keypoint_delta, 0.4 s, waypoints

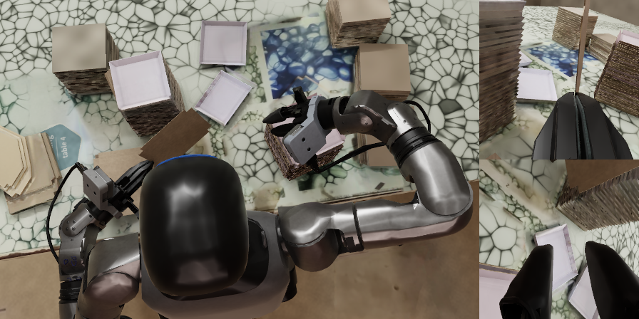R 56 755 258, -78 63 5, -49 -66 57, 19. L -164 802 198, 69 1 72, 70 -22 -68, 0. Camera 948, 0 97 25, 100 0 0

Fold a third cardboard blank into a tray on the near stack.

R494485532478449420480467447 L539502543526491465537469461
